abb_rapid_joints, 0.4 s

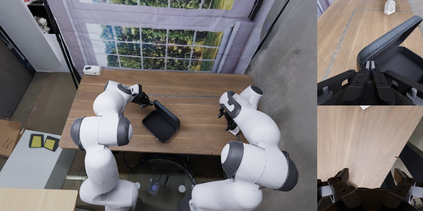R joints 2 -4 -22 -136 12 122 0, 434 -360 199, -8 24 -97, -95 -32 0, 85. L joints -4 16 4 -121 -65 120 84, 573 97 185, 8 -77 -64, -100 -9 -1, 1. Camera -112 33 1251, 53 1 -85, 3 -100 1
T_ROB_R: MoveAbsJ [2.0,-4.4,-21.6,-136.0,11.9,122.2,0.0], vmax, fine, tool0;
T_ROB_R: g_MoveTo 85.0;
T_ROB_L: MoveAbsJ [-3.8,16.3,3.9,-120.9,-64.8,120.2,84.3], vmax, fine, tool0;
T_ROB_L: g_MoveTo 1.3;

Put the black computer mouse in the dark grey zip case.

T_ROB_R: MoveAbsJ [-0.6,6.8,-23.6,-125.7,13.8,119.2,-15.3], vmax, fine, tool0;
T_ROB_R: g_MoveTo 84.6;
T_ROB_L: MoveAbsJ [-2.9,18.0,4.6,-119.0,-62.8,118.5,84.3], vmax, fine, tool0;
T_ROB_L: g_MoveTo 0.3;
